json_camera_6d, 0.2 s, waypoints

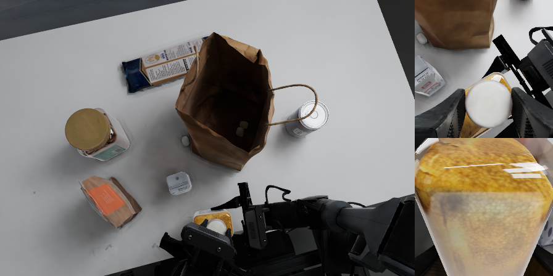R 27 195 683, -92 19 35, -13 -98 17, 53. L 16 179 560, 26 -38 89, 92 37 -11, 40. Camera 791, 2 -17 -99
{"right": {"position": [0.027, 0.195, 0.683], "rotation": [-0.369, -0.115, -0.922, -0.132, -0.976, 0.174], "gripper": 0.053}, "left": {"position": [0.016, 0.179, 0.560], "rotation": [0.290, -0.847, -0.445, 0.922, 0.373, -0.109], "gripper": 0.040}}

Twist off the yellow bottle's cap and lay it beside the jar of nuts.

{"right": {"position": [0.024, 0.194, 0.675], "rotation": [-0.337, -0.121, -0.934, -0.122, -0.978, 0.171], "gripper": 0.040}, "left": {"position": [0.012, 0.177, 0.569], "rotation": [0.194, -0.881, -0.432, 0.972, 0.233, -0.040], "gripper": 0.028}}
